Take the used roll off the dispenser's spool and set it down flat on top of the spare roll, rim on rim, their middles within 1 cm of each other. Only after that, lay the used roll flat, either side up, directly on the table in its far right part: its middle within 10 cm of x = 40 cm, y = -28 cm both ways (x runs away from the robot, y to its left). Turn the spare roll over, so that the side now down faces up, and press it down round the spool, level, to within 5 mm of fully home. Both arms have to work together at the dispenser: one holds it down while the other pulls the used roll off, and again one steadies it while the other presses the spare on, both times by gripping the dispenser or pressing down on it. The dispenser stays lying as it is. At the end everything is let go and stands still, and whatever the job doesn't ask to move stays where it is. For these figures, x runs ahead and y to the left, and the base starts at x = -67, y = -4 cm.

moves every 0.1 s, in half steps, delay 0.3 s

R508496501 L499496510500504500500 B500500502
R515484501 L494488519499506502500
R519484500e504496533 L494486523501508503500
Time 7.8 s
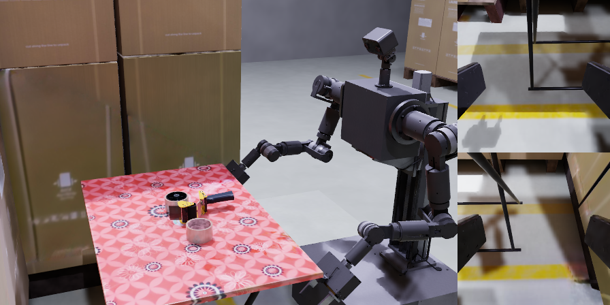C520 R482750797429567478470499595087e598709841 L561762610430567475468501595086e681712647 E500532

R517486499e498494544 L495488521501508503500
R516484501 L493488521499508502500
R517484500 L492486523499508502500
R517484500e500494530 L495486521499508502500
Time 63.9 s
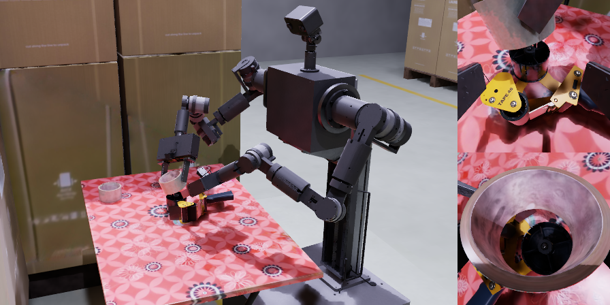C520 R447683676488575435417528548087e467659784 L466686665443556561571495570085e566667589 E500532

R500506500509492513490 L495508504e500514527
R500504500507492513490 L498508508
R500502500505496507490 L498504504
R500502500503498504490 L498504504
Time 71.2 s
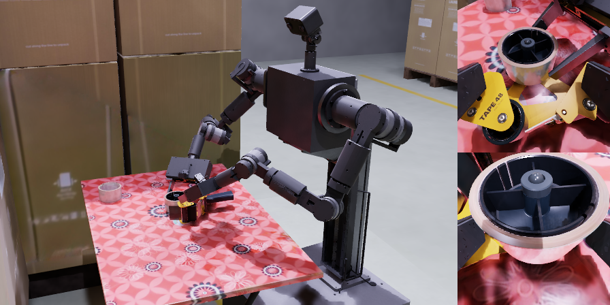C520 R452705683475564428407504536088e476668806 L463692668443556560571497571085e566671597 E500532

R501476503 L503478495e494496504
R501472503 L503474495
R500472504 L503474495
R500472504 L503474495
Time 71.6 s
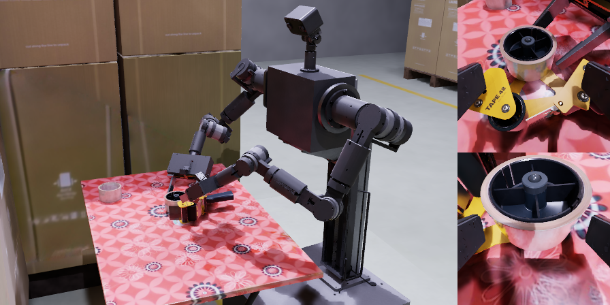C520 R452701686474564428407504537088e476667808 L464690667444557559571496571085e566671597 E500532

R501472503 L503474495
R501474503 L503476495
R501474503 L503476495
R501480503 L503482495
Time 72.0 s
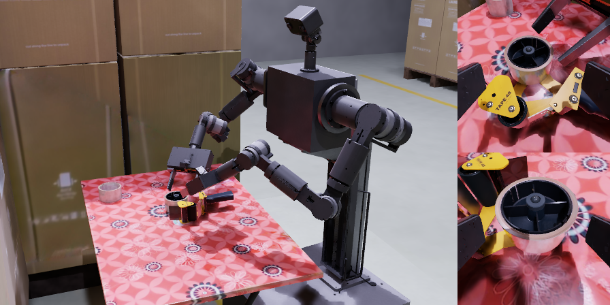C520 R453695687474564428407504537088e474665808 L465685666444557560571496571085e565669596 E500532

R501486503 L502488496
R499492502 L501492498
Re506508496
Re506508496
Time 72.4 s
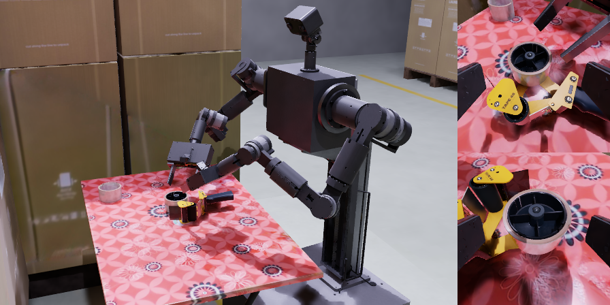C520 R453691687474564428407504537088e472664807 L465681665444557560571497570085e564668595 E500532

hold
hold
hold
hold
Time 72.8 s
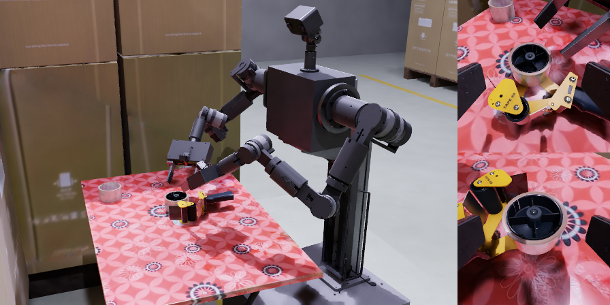C520 R452689688474564428407504537088e472664807 L465680665444557560571497571085e564668594 E500532

hold
hold
hold
hold
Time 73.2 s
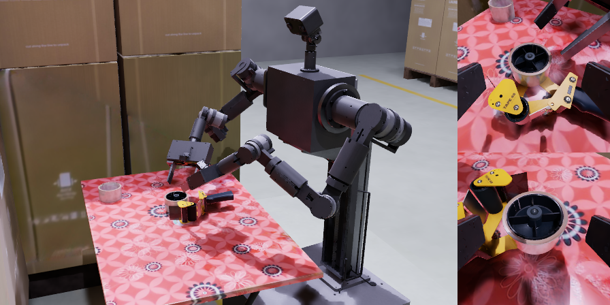C520 R452690688474564428407504537088e472664807 L465680665444557560571496571085e564668594 E500532

hold
hold
hold
hold
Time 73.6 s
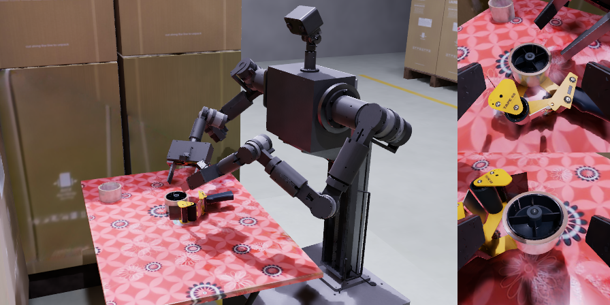C520 R452690688474564428407504537088e472664807 L465680665444557560571496571085e564668594 E500532

hold
hold
hold
hold
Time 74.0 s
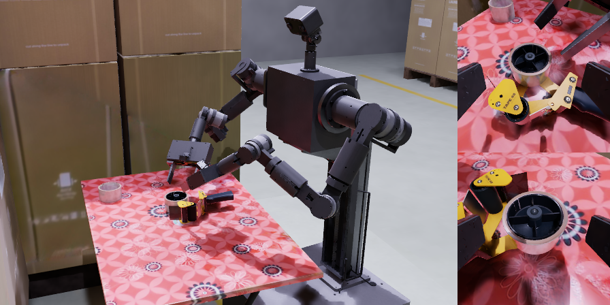C520 R452690688474564428407504537088e472664807 L465680665444557560571496571085e564668594 E500532

done
